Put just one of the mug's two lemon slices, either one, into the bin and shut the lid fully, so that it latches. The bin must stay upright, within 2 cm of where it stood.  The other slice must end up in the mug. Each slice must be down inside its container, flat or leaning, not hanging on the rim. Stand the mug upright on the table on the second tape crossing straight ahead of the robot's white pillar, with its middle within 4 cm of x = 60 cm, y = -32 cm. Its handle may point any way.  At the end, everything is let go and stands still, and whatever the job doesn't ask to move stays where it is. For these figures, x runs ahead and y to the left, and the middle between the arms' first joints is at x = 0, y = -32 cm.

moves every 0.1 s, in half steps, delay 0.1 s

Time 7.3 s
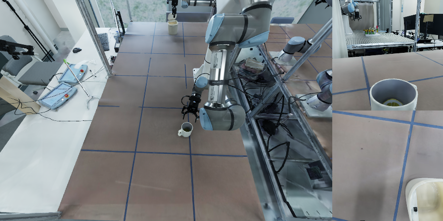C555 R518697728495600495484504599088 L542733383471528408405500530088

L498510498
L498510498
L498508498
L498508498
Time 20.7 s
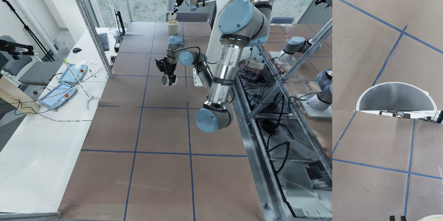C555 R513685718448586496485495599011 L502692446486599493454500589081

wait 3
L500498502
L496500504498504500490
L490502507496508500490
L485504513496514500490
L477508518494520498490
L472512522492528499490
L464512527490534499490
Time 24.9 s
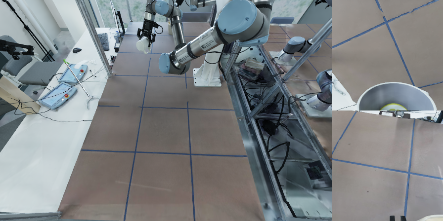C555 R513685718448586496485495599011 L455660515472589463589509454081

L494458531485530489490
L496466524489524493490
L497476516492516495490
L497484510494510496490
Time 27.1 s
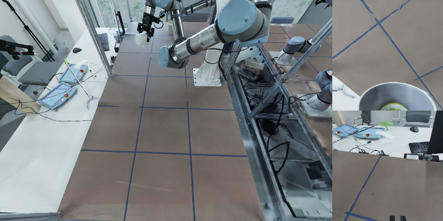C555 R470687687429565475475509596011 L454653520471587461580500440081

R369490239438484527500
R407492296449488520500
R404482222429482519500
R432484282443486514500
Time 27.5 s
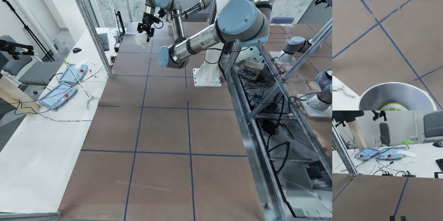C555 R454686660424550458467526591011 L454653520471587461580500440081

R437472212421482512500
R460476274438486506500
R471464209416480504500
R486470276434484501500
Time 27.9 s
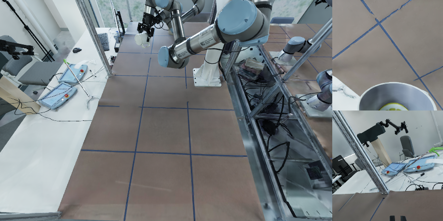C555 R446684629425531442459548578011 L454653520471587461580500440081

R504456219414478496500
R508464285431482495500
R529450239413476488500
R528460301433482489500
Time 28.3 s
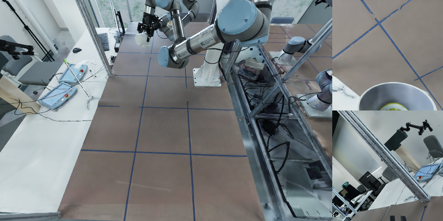C555 R445680599430511429454569556011 L454653520471587461580500440081

R549446264414476482500
R568434246402472475500
R561446295420476480500
R575438290414474474500
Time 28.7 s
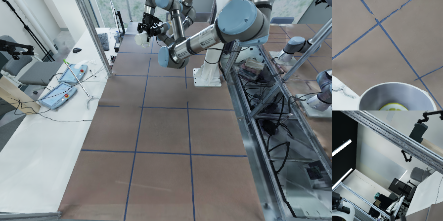C555 R450673572437490423455586525011 L454654520471587461580500440081

R580438304414474470500
R585438317415472468500
R579444342424474469500
R564458381442480476500
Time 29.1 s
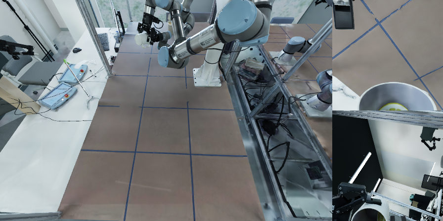C555 R459666548443469424465593488011 L454654520471587461580500440081

R542472423461486483500
R527484456477492490500
R514492477488496495500
R507496487494498498500
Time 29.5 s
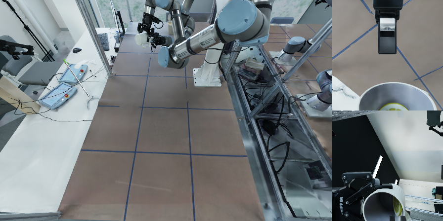C555 R465662537446459427474591468011 L454654520471587461580500440081

R504498494
R502500496
R502500496
hold
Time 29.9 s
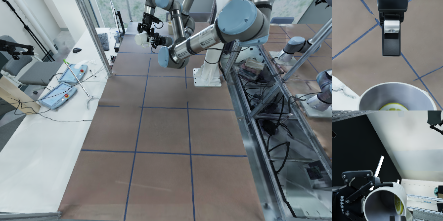C555 R465662536446458427474591466011 L454654520471587461580500440081

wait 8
R496498496 L500498502494500504490
R493496490 L500496504489500509490
R489496487 L502494504485500511490
R489494487 L505492510485500511490
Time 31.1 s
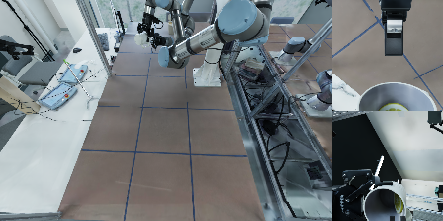C555 R465662535446457428474590466011 L453653519469586459580500440081

R487494487 L505492510485500511490
R487494487 L505492510485500511490
R487494489 L507494508485500511490
R487494489 L507494508487500511490
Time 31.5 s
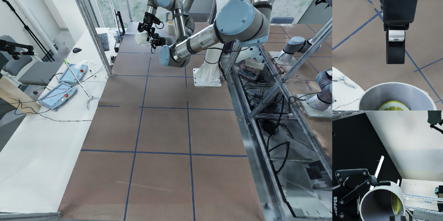C555 R464661533446457428474590466011 L454652520465582453580500440081

R487494489 L507494508487500509490
R489494491 L505496508489500509490
R489496493 L505496508490500507490
R492496495 L505496508492502507490
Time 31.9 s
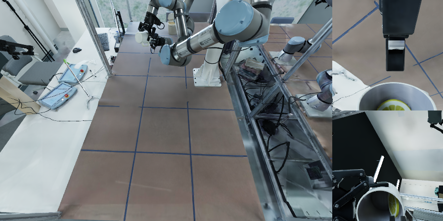C555 R463661532446457428474590466011 L454652520462577449580500441081

R492496495 L505498508492502505490
R492496495 L504498506492502505490
R492496495 L504498506494500504490
R492496495 L504498506494500504490
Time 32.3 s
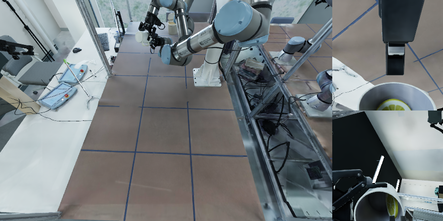C555 R462660531446457428474590466011 L454651520460575447580500440081

R492496495 L504498506494500504490
R492496495 L505498508494500504490
R492496495 L503498508494500504490
R492496495 L503498508494500504490
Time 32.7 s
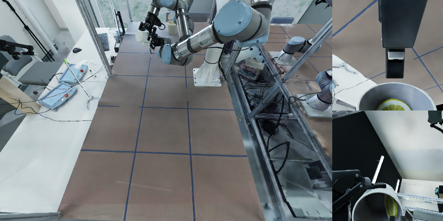C555 R462660530446457428474590466011 L454651521459572445580500440081

R492496495 L502498506494500504490
R492496495 L504498506494502504490
R494496496 L504498506
R494498498 L504498506
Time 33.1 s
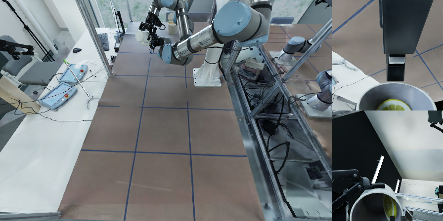C555 R461660529446457428474590466011 L454651521457570443580500440081

R496498500 L504500506
R496498500 L502500506
R496498502 L502500506
R496498502
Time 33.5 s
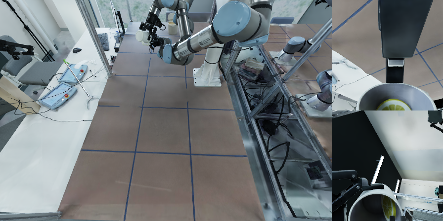C555 R461660529446457428474591466011 L455651521456569442580500440081

hold
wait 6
L502496502492498505490
L504494504483498511490
L504492504479500514490
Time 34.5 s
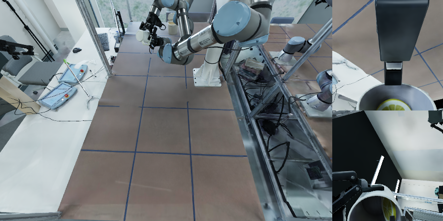C555 R460660529446457427474591466011 L455651522456569442580500440081

L504492506479500516490
L504492504483500513490
L504494506485500511490
L504494504485500511490
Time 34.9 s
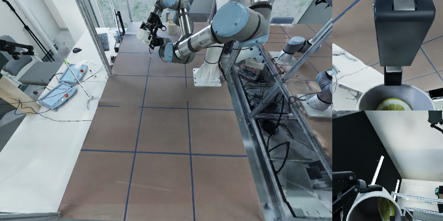C555 R460660529446457427474591466011 L456650522453561437580500440081

L502496504489500509490
L502496504489500509490
L502496504489500509490
L502496504490500507490
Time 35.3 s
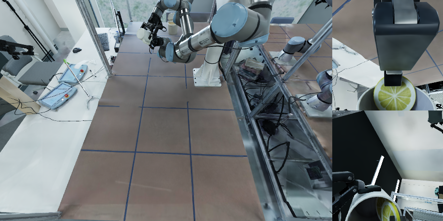C555 R460660529446457427474591466011 L456649523451556433580500440081

L502496504490500507490
L502498502494500504490
hold
hold
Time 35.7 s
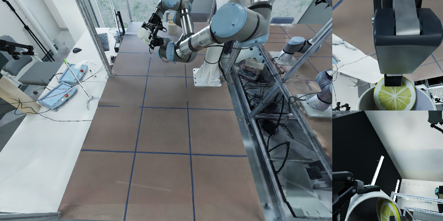C555 R460660529446457427474591466011 L456649523449552431580500440081

hold
hold
hold
L498502498508500493490
L496504494515500489490
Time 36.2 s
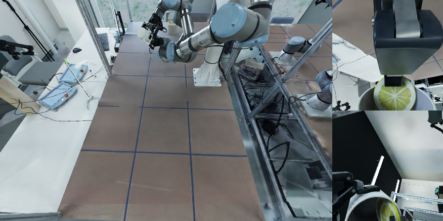C555 R460660529446457428474591466011 L456649523449552431580500440081

L493506492523500482490
L491508489529500480490
L489510487528500478490
L491508489523500482490
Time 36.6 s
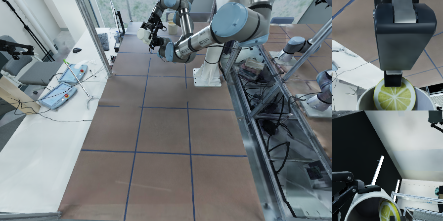C555 R460660529446457428474590466011 L456650523452560436580500440081

L491508491523500484490
L493508490521500484490
R500498500 L493508490521500484490
L493508490521500484490
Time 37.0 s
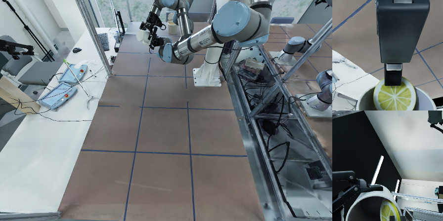C555 R460660529446458428474591466011 L455651522457569442580500440081

L493506490517500487490
L493506490515500489490
R500498500 L493506490515500489490
R500496500 L493506492515500489490
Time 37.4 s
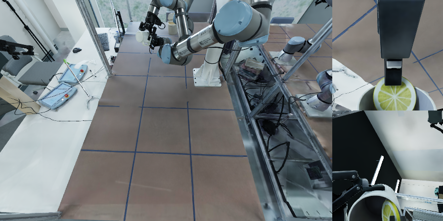C555 R460660529446458427474591466011 L455651521461576448580500440081

L493506492515500489490
L493506492515500489490
L493506492515500489490
L495506492511500491490
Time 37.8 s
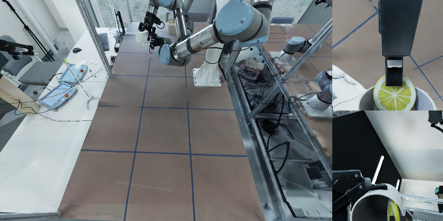C555 R461659529446457427474590466011 L455652521465581452580500440081

R498498502 L495506492513500491490
L495506492513500491490
L495506492513500491490
R498498502 L493506492513500491490
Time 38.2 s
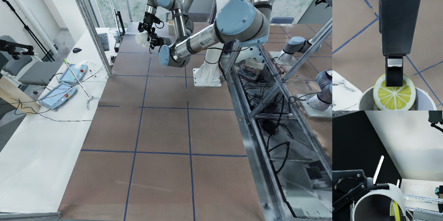C555 R461659529446457427474590466011 L454653521468584457580500440081

R498498502500500500506 L496504494510500493490
R498498500500500500506 L496502494506500496490
R498500500500500500506 L496502494
R500500500500500500506 L496500496
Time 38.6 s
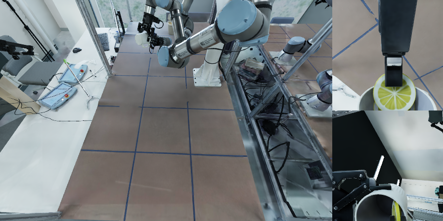C555 R460659529446457427474590466013 L454653520471587460580500440081

L496500496
L498500496
L498500496
L498500496
L498500496
L498500496
L498500496
L498500496
L498500496
hold
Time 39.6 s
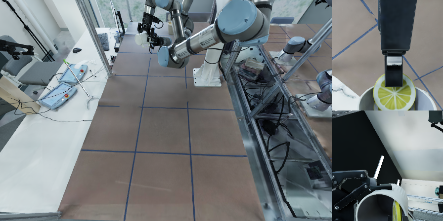C555 R460659529446457427474590466017 L454653520471587461580500440081

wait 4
R500502502
R502502504
R502504504
R504504506
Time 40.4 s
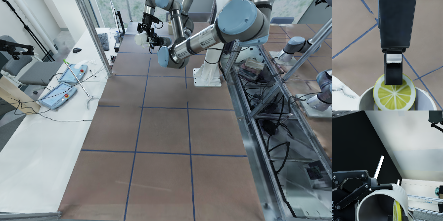C555 R460659529446457427474590466017 L454653520471587461580500440081

R504502504
R504500504
hold
R502500502500500500484
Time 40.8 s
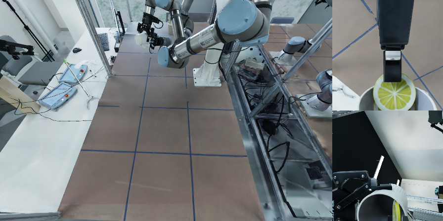C555 R461659530446458427474591466017 L454653520471587461580500440081

R502500500500500500484
R502500500500500500484
hold
hold
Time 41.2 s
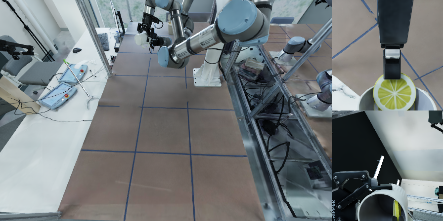C555 R461659530446457427474591466005 L454653520471587461580500440081

hold
R504502506 L496502494508500493490
R509502511 L491504489515500489490
R509502511 L491504489517500489490
R511504515 L485504481519500487490
R513504515 L485504481521500484490
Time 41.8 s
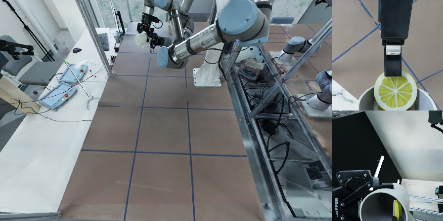C555 R462659531446457427474591466005 L453654519474590465580500440081

R511504517 L484504479521500484490
R511504517 L484504479521500484490
R511504517 L487504481519500487490
R511504515 L487504481519500487490
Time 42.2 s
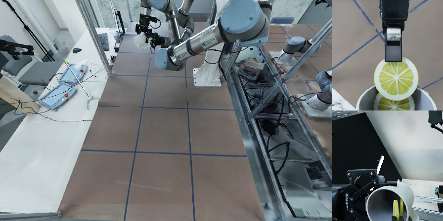C555 R463660533446457427474591466005 L452655518480594473580500440081

R511502513 L487502483517500489490
R509502511 L489502483515500489490
R509502511 L489502485513500491490
R507502512 L489502485513500491490
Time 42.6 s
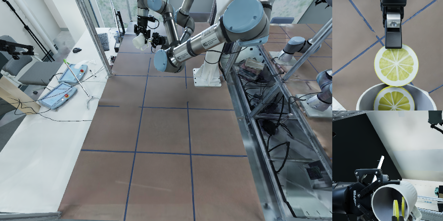C555 R465660534446457427474591466005 L451655516485597479580500440081

R507502510 L491502487511500491490
R507502510 L491502487511498491490
R505502508 L491500487510498493490
R505502508 L491500489508498493490
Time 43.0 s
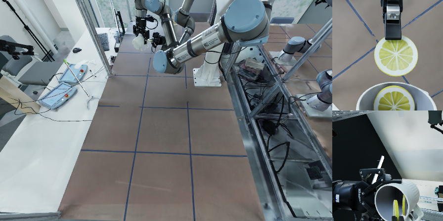C555 R465660536446458427474591466005 L450655515489598484580500440081

R504502506 L493502488506500496490
R504500506 L493502490
R504500506 L495502492
R505500508 L496500494
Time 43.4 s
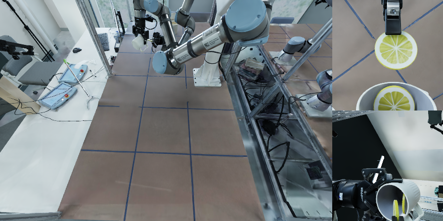C555 R466661536446458427474591466005 L450655515491599487580500440081

R505502508 L496500494
R505502508 L496500494
R505502508 L496500494
R504502506 L496500494
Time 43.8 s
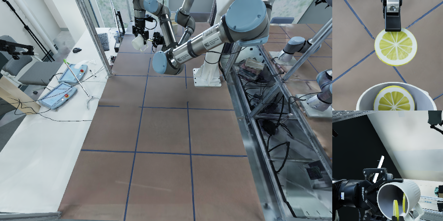C555 R467661537446458427474591466005 L450655514491599487580500440081

R502500506 L498500494
R502500504 L498500494
hold
hold
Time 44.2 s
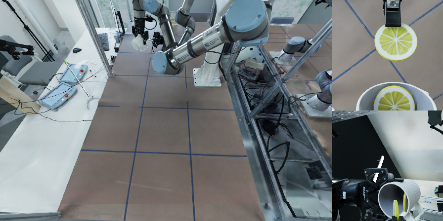C555 R467661538446458427474591466005 L449655514491599487580500440081

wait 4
R498500502502502500496
R492504507508504503496
R485510513517508509496
R474518522527514514496
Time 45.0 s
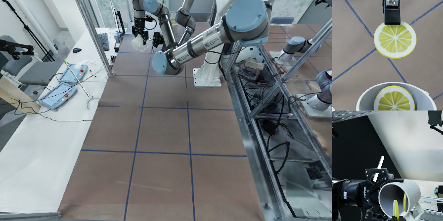C555 R467661538446458427474591467005 L449655514491599487580500440081

R462526535540518521496
R451534548552524528496
R442544560565528533496
R433552575575530539496
